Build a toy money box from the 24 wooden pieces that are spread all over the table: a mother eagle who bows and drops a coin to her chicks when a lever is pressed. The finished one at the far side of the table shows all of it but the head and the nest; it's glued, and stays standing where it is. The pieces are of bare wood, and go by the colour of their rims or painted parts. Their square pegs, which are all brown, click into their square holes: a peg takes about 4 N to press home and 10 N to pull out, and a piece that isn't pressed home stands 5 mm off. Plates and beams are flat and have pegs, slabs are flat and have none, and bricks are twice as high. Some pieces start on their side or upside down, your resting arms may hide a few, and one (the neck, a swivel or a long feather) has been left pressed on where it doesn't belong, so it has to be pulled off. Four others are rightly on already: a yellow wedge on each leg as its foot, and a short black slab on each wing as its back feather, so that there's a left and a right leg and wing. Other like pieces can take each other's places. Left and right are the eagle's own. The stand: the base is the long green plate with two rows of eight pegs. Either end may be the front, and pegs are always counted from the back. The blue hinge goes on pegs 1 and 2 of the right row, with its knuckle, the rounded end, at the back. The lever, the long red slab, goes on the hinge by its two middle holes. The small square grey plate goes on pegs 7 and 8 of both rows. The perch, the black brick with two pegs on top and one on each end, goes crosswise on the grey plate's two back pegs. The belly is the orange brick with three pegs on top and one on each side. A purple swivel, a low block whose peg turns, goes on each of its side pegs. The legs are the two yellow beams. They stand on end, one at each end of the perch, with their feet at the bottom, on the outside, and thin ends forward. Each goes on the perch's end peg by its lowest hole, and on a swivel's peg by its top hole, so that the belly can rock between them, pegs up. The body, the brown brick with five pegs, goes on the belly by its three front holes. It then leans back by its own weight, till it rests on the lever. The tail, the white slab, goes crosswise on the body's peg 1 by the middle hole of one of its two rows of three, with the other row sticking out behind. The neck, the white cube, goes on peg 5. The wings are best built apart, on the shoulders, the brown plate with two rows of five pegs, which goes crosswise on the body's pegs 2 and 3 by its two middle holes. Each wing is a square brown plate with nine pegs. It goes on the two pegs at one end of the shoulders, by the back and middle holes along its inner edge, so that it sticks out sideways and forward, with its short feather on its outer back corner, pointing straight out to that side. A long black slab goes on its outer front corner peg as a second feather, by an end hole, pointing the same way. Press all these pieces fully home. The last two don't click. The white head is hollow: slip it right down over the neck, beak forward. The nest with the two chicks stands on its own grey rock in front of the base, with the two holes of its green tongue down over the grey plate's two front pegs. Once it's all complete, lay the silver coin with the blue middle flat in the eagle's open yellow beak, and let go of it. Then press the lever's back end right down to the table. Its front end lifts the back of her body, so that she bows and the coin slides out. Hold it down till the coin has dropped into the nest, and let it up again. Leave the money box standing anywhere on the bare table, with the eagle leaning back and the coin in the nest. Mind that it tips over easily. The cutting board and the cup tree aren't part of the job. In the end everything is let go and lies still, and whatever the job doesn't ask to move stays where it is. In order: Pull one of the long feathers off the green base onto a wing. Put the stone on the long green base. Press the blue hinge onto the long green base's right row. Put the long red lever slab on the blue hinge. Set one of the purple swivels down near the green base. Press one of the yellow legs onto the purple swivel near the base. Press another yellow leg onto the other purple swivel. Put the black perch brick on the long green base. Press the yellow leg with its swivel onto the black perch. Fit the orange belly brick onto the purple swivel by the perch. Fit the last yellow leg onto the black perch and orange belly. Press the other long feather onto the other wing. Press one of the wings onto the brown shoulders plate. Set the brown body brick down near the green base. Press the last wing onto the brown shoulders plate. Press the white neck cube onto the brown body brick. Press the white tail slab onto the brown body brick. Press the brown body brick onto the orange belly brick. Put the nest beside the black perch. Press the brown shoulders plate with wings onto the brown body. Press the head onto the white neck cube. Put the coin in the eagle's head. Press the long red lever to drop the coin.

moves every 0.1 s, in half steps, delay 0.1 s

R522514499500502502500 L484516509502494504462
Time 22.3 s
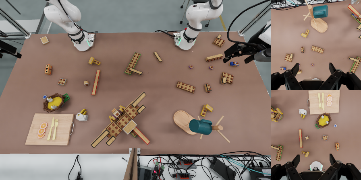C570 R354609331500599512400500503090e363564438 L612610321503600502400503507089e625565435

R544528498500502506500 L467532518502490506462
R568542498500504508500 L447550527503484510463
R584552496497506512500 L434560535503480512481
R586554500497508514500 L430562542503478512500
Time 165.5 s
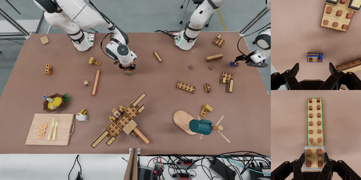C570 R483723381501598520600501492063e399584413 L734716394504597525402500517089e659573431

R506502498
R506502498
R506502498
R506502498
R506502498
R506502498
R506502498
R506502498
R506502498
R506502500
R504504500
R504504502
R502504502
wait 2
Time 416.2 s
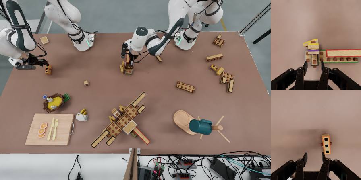C570 R301705383501598521400502496048e353563445 L486707385474597502509501600044e594578421

R447520511506484502500
R456520508504488502500
R464520504502490502500
R470520502502490502500
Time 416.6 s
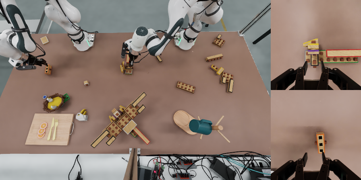C570 R295708386498597525400501491048e351564440 L486707385474597502509501600044e594578421

R472520505502490500500
R474520505500490500500
R474520505500490500500
R474518505500492500500
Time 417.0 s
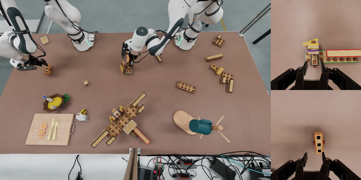C570 R293710387497597526401500489048e351565438 L486707385474597502509501600044e594578421

R478516503500492500500
R480510501500492500500
R482506499500494500500
R484504497500494498500
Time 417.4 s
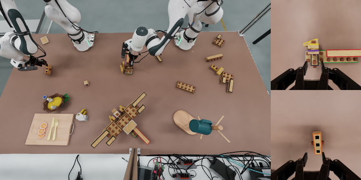C570 R292712388496596526401500488048e350565436 L486707385474597502509501600044e594578421

R484504497498494498500
R484504497498494498500
R488504497
R494504496
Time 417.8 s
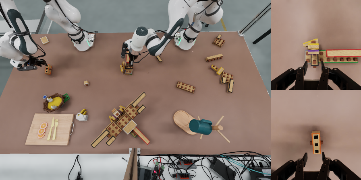C570 R290712388496597526401500486048e350566436 L486707385474597502509501600044e594578421

R502502494
R506502492
R506500494
R506500496
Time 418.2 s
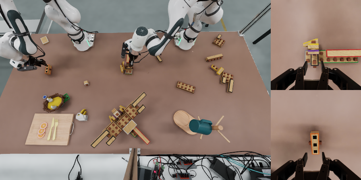C570 R290713388496596526401500485048e350566435 L486707385474597502509501600044e594578421

R504500498
hold
hold
hold
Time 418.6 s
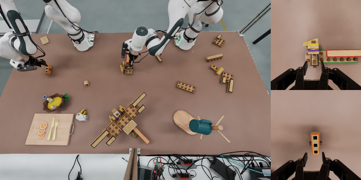C570 R290713388496597526401500486048e350566435 L486707385474597502509501600044e594578421

hold
R500524506
R497544510
R497548512
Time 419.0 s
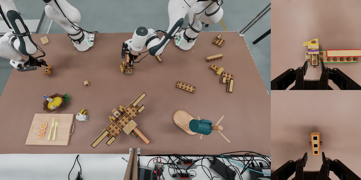C570 R290713387497597525401500486048e350566434 L486707385474597502509501600044e594578421

R499556516
R501554516
R503548514
R505538514
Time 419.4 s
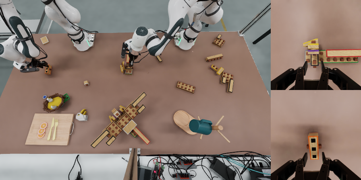C570 R289720388497597525401500486048e348569428 L486707385474597502509501600044e594578421

R505530512
R505524510
R505522510
R508518508
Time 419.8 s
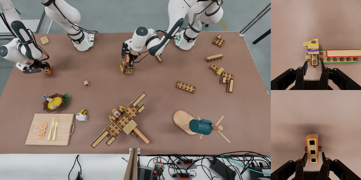C570 R288725389496597526401500486048e347570424 L486707385474597502509501600044e594578421

R507520510
R507520510
R508516508
R508512508
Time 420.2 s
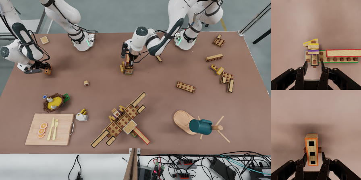C570 R288727390496597526401500486048e346572422 L486707385474597502509501600044e594578421

R508506506
R508502506
R508502504
R508502504
R508502504
R508500506
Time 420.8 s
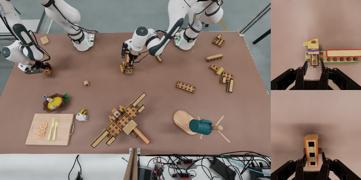C570 R288728390496597526401500486048e346572421 L486707385474597502509501600044e594578421

R508500504
R506498502
R504496500
R502496498
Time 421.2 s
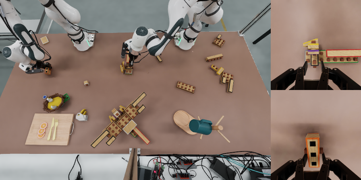C570 R289729391497597526401500486048e346572421 L486707385474597502509501600044e594578421

R502494498
R502494498
R502494498
R502494498
R502494498
R502494498
R502496500
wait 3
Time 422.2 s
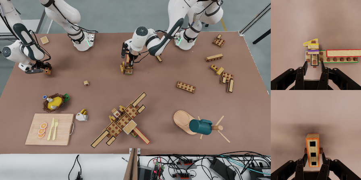C570 R289729391496597525401500486048e346572421 L486707385474597502509501600044e594578421

hold
hold
hold
hold
R498498500502500500460
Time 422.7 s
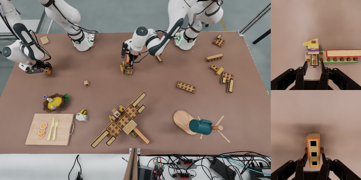C570 R289729391497597525401500486048e346572421 L486707385474597502509501600044e594578421

R498498500502500500460
R498498500502500500460
R498498500500500500468
R498500500500500502468
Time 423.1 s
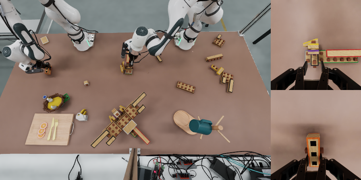C570 R289729391497597525401500486032e346572421 L486707385474597502509501600044e594578421

R498500500500500502468
hold
hold
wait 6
R498494500 L506478498506494500510
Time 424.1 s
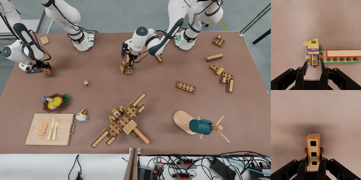C570 R289728391497597525401500486032e346572421 L486707385474597502509501600044e594578421

R500488500 L512456499512488501510
R500474500 L520434497524480501509
R502462500 L528420495534472500500
R516446497500500500490 L532414494540470498500
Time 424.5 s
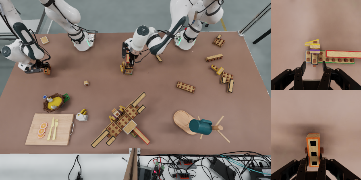C570 R288728391495597525401499485032e346571422 L487704384473596504503497600054e596577421

R530434492500500502490 L530412494544470498500
R553434481499498510490 L522420495542474500500
R574438472497496516490 L514428499538478502500
R584446468495496518490 L508438502536482502500
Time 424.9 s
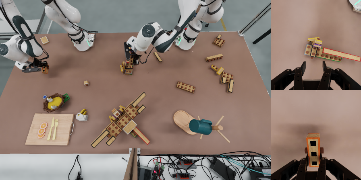C570 R290719388490596525401494484032e349567430 L494690382474595518483477596054e603573424

R592454469493496518490 L504442504534482502500
R592460469493496520490 L502442504534482500500
R590462469495496520490 L502440504534480500500
R567470477497496516490 L496450504528486501500
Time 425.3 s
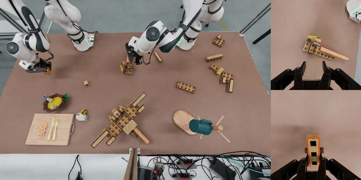C570 R303713382479596521403483482032e354564441 L497683381473592528473465590054e605572425

R565472477495496516490 L496448504528484501500
R565472477495496518490 L498446504530484500500
R573470474493496522490 L500440504532482498500
R561474481495496516490 L498446500526486501500
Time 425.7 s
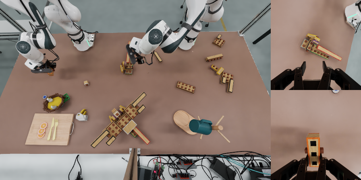C570 R314709377470594516406473480032e356563446 L500678381473590536464456583054e607572424

R565474479495496518490 L498444498528486501500
R567474479493496518490 L500442498530484500500
R575472476491496522490 L502438498532482498500
R561476483493496518490 L496446498526486499500
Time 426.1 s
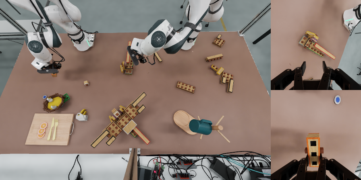C570 R325707373462592511409464480032e359562449 L502672380473586543456450574054e608572423

R565476485493494518490 L496446498528486499500
R565476483491494520490 L496444498530486500500
R575474480489494521490 L498438498534484498500
R561478485491496518490 L492448496528488501500
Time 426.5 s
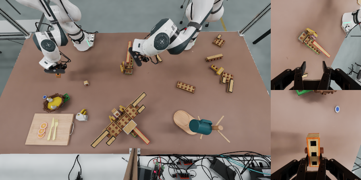C570 R336704369454589505413456479032e362562451 L505666380474583549448445565054e609572423

R567478485491494518490 L490448493528488499500
R569476486489494519490 L490448493532486500500
R579474482485494521490 L492442494536484498500
R565476483489494517490 L488452491530488502500
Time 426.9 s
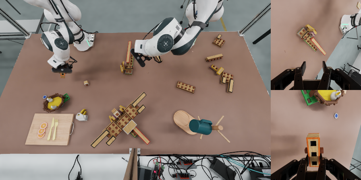C570 R345702367448585499417449480032e364562451 L507660380474580554441443557054e609572422

R567476481487494517490 L488452493530488500500
R571474478487494517490 L486450499532488498500
R581472474483492519490 L488444505536486496500
R569478478487494515490 L486452503530490500500
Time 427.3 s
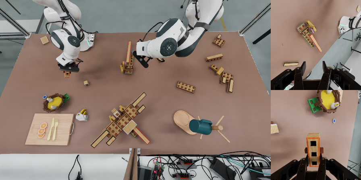C570 R357699366441580489422440483032e367562452 L510654380474575561432441544054e610573420

R575480480487492515490 L480472509526492501500
R579484480487492515490 L473490519526494503500
R591484479485492517490 L468502530526492501500
R579492482489494513490 L468504528524494503500
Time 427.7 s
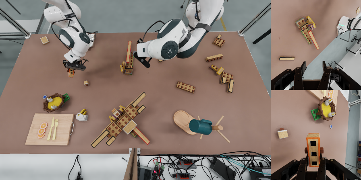C570 R368695364436574479427433486032e369562453 L511651382474570566428441535054e610574418

R585496482489494513490 L471502523518498505500
R591502485489494513490 L473496517514500507500
R601502485485492515490 L475492511512500509500
R587508488491494514490 L476488509510500509500
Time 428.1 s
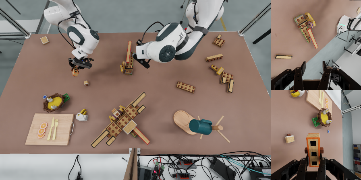C570 R377691363433568470431428490032e371562453 L510653384474568569426441531054e609574417

R593510491489494511490 L478488507510500509500
R594508493489494511490 L478488507510500509500
R606506493485492513490 L482492505508500508500
R590510497491494512490 L486496501506502506500
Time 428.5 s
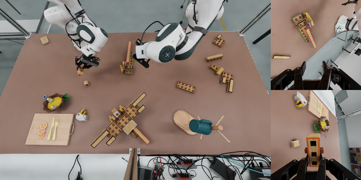C570 R390688362431560459436423495032e376563449 L508652385473566570426439529054e609575417

R596512501489492509490 L492498498504502504500
R598512503489492509490 L496498494
R606510505486492509490 L498496494
R590514507489494509490 L500496494
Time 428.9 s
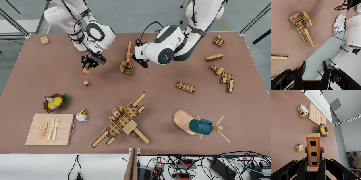C570 R401686362431552449439421500032e380564445 L507652385472563572427437527054e609576415

R594516511490494507490
R597516513490492507490
R607512516486490509490
R589516515492494508490
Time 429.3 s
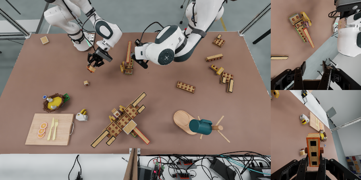C570 R413683363433544440441419506032e385566441 L507652384472563572428436528054e608576415

R593518521490494507490
R595520521488492507490
R603516523486490507490e579544452
R587522525492494506490e570540460
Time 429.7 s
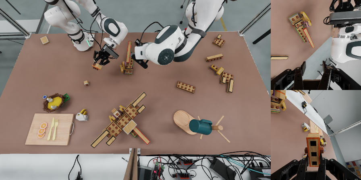C570 R425680364436536432442419511032e390569438 L506652385472563572428436528054e608576415

R589522527490494505490
R589518527488492507490
R597516527484490507490
R577524524490494507490
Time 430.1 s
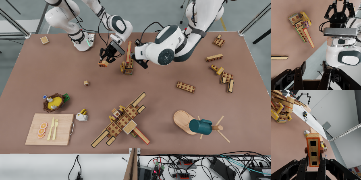C570 R437677368441528424441421516032e397572436 L506652384472563572428436528054e608576415

R581526528490494505490
R583524530488494505490
R592520535484492505490
R574524532490494505490
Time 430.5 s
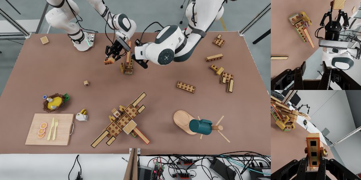C570 R448675370447519417440423521032e404575435 L506652384472563572428436528054e608576415

R576528536490494505490
R578526536488492505490
R586522541484490505490
R570526536490494505490
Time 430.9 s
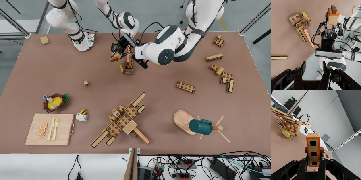C570 R460672375454510412437426524032e410580436 L506652384472563572428436528054e608576415

R570528538490494503490
R574528538488494503490
R582524540484492503490
R564530535488496505490
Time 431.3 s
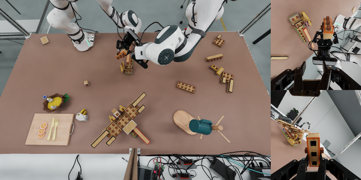C570 R470670379461503408434430526032e416583437 L506652384472563572428436528054e608576415

R562532537488496503490
R556534533490496503490
R555532529490496503490
R547532528492498506490
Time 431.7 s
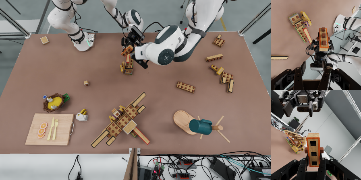C570 R482668384469493405429435528032e422589440 L507652385472563572428436528054e608576415

R533536522496500506490
R525538519498502506490
R519538515500504506490
R517538513500504506490
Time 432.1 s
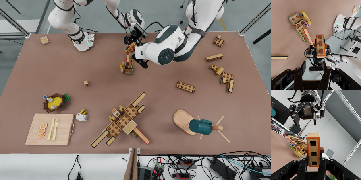C570 R488666388474488404427438527032e425591442 L507652385472563572428436528054e609576415

R515538513500504508490
R513540513500504508490
R513542513500504508490
R513542513500506508490
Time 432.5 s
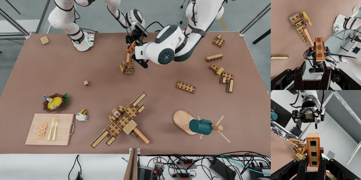C570 R491665389477486404425439527032e426593443 L507652385472563572428437528054e609576415

R508542508502506508490
R504544506504508508490
R498544504504510508490
R496544502504510508490
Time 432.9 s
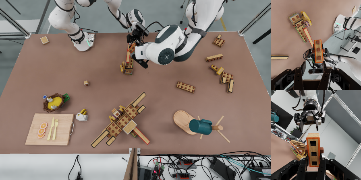C570 R493665390478484404425440527032e427594443 L507652385472563572428437528054e609576415

R494544502504510508490
R494544502506510508490
R494544502506508508490
R494536504506508508490
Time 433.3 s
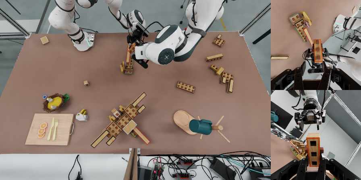C570 R493667390477484404425440528032e428595443 L507652385472563572428437528054e609576415

R494526504506506506490
R494512504504504506490
R496500504
R496494504
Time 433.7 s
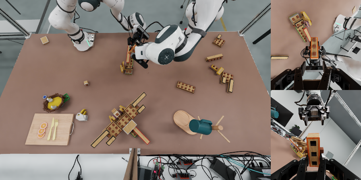C570 R493671390475484404428438529032e431599442 L507652385472563572428437528054e609576415

R494494502
R494494500
R494494498
R494494498
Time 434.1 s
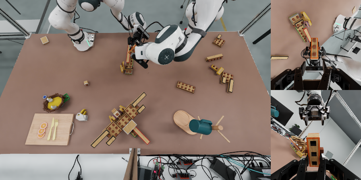C570 R493671391475485405429436529032e431599442 L507652385472563572428437528054e609576415

R496494498
R496494498
R496494498
R496496498
R496498498
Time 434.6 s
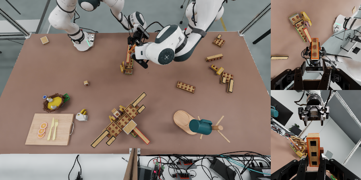C570 R493671391474485405428437530032e430599442 L507652385472563572428437528054e609576415

R496502498
R496502498
hold
hold
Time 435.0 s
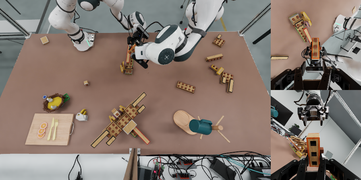C570 R492670391474485405429437530032e430598442 L507652385472563572428437528054e609576415

hold
R504502498
R504502498
hold
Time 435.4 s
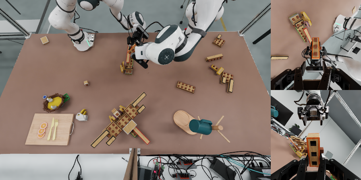C570 R492670391475485404429436529032e430598442 L507652385472563572428437528054e609576415

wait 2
L493514514
L487526527
L480536539
L478536547500502500500
